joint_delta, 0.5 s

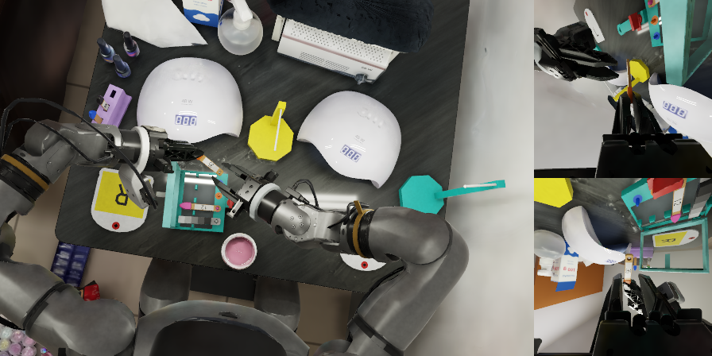R joints -99 -47 127 -28 -96 18 23, 249 40 123, 39 76 -52, -90 42 -7, 23. L joints -62 78 -65 0 61 -49 19, 275 88 135, 20 -82 -54, 33 57 -75, 5. Camera 146 30 859, 15 -9 -99, 17 -98 11

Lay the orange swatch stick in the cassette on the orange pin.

R514529487534508506497501 L500500501500500500500496
